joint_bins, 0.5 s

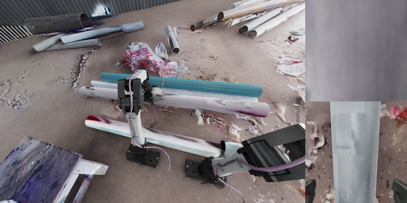R joints -66 98 74 -53 7 25, 129 -507 123, -2 -25 -97, -100 2 1, 90. L joints 9 118 93 -67 15 100, 382 193 85, -1 -26 -97, -100 -1 1, 86. Camera -80 1 733, 54 24 -81, 24 -96 -12

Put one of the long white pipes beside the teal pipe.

128 128 128 128 128 128 255 129 128 128 128 128 129 178
